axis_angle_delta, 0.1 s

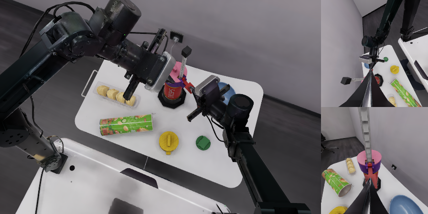R 374 -74 223, 49 81 -33, 86 -52 -1, 0. L 289 -14 427, 6 -80 -59, -91 19 -36, 0. Camera 75 -68 912, 28 10 -95, 34 -94 0

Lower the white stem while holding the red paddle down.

right position: 0.1 -0.2 -0.5; rotation: -0.68 0.23 -0.70 0.8
left position: 3.0 0.0 1.3; rotation: -0.61 0.58 0.54 12.0
